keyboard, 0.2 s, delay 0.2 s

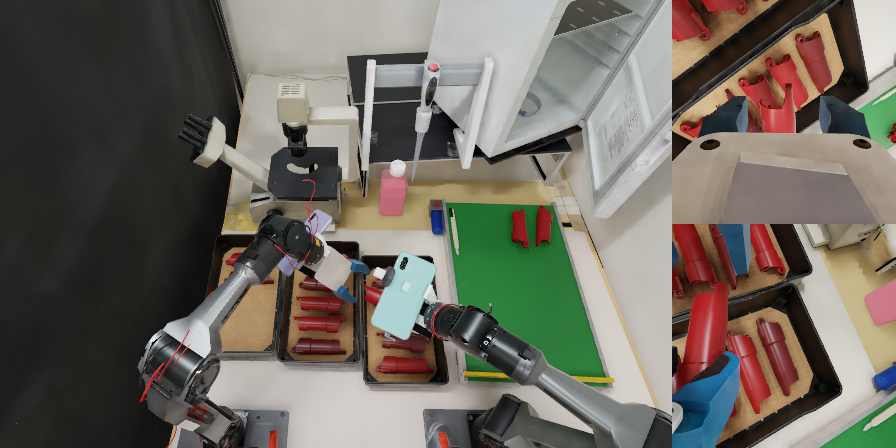R 122 864 355, -32 78 53, 46 -37 81, 35. L 34 843 399, 45 88 16, 46 -38 81, 53. Camera 1007, -2 83 56, 100 2 0

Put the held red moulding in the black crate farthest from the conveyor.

R> x6 L> d1 f2 s1
